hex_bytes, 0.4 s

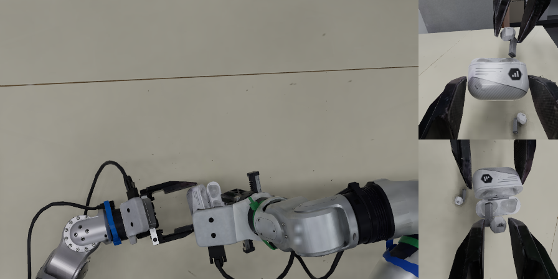R 28 802 135, -40 88 27, -19 -37 91, 18. L -22 836 142, 96 6 27, 26 12 -96, 54. Camera 940, 0 96 28, 100 0 0

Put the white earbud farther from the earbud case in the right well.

8008008007FE7FF800DBE7FE7FD805800800800D8B
